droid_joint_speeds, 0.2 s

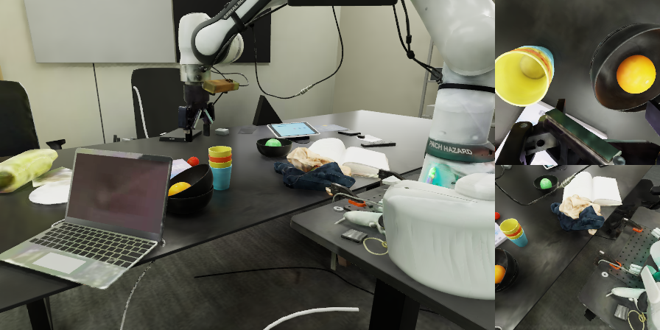R joints 23 34 13 -99 -10 133 11, 553 385 198, 2 1 -100, -50 87 0, 88. Camera -333 775 418, 80 -51 -30, -54 -84 0

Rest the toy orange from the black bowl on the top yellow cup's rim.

[0.16, 0.12, 0.06, 0.14, -0.10, -0.04, -0.11, 0.00]
